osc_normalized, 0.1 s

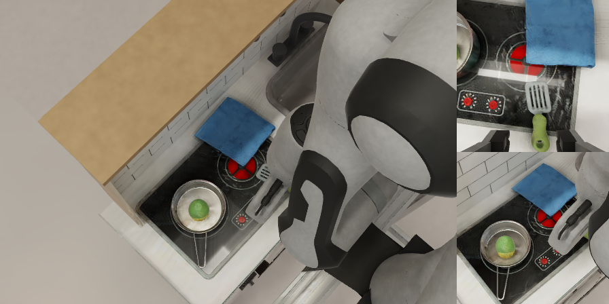R 290 -5 70, 8 1 -100, 13 -99 0, 38. Camera 181 251 1036, 21 -22 -95, -73 -68 0

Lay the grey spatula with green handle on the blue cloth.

[-0.013, -0.011, -0.007, 0.000, 0.004, 0.001, -0.08]
